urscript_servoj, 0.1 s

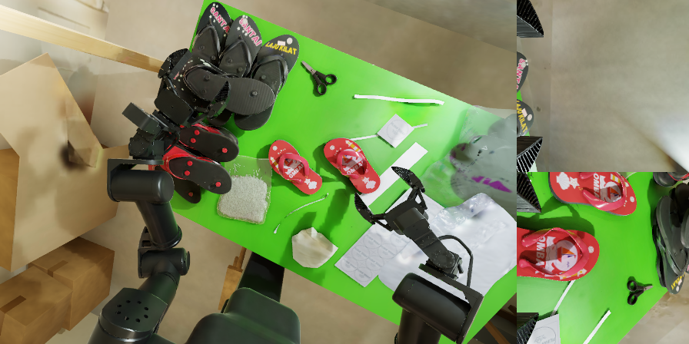R joints 9 -32 10 -131 14 50 61, 362 -134 92, 30 60 -74, 90 -43 1, 105. L joints 13 9 26 -129 8 36 -36, 482 335 226, 93 -27 -24, -28 -96 0, 105. Camera 461 96 781, -29 9 -95, 36 -91 -20
servoj([0.1581, -0.5580, 0.1758, -2.2941, 0.2418, 0.8763, 1.0648]) # right
rq_move(0) # right
servoj([0.2330, 0.1523, 0.4548, -2.2518, 0.1325, 0.6319, -0.6369]) # left
rq_move(0) # left

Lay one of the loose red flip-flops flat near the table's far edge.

servoj([0.1403, -0.5768, 0.2211, -2.2987, 0.2722, 0.8985, 1.1011]) # right
